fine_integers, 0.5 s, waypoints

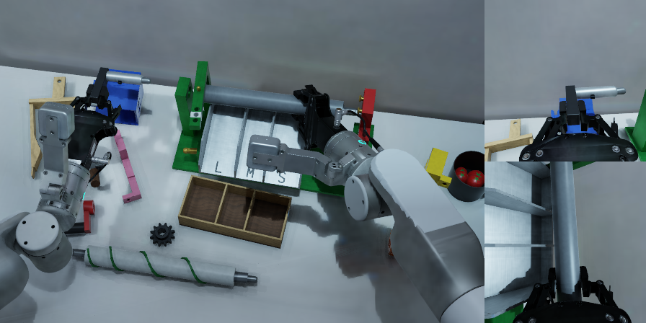R 727 -12 120, 76 47 -45, 50 3 87, 29. L 695 307 125, 100 -3 -1, -3 -100 5, 14. Camera 103 -15 1043, 48 8 -87, 15 -99 0
72665,-1175,12007,13959,19302,13540,2930,69545,30676,12540,21933,215,21758,1395

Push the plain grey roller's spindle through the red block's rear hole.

72303,-1097,12019,13928,19364,13572,0,69535,30692,12528,21932,204,21755,0
